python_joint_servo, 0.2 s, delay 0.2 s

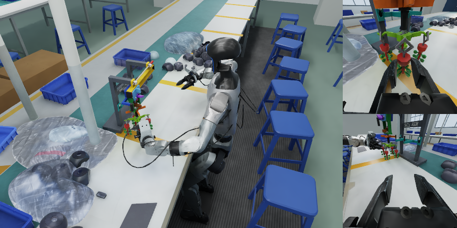R joints 8 -70 16 6 63 -27 51, 254 -209 129, 60 78 -19, 79 -61 -1, 44. L joints -24 51 -14 28 -39 -6 -55, 354 176 87, 61 -76 -24, -78 -62 -1, 25. Camera -34 966 893, 22 -75 -63, -96 -28 0
right.servo_j([0.137, -1.217, 0.282, 0.098, 1.108, -0.466, 0.897])
right.gripper.move(0.044)
left.servo_j([-0.422, 0.887, -0.242, 0.485, -0.688, -0.110, -0.968])
left.gripper.move(0.025)

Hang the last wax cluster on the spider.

left.servo_j([-0.427, 0.882, -0.253, 0.491, -0.676, -0.115, -0.969])
left.gripper.move(0.000)
